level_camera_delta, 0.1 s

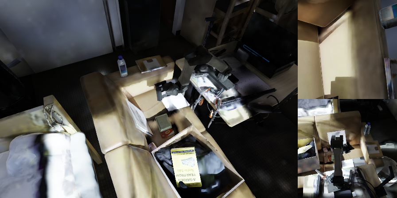R 80 981 819, -72 48 51, -14 -81 57, 74. Camera 877, 0 81 59, 100 0 0

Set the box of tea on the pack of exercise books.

R494495462482491504499
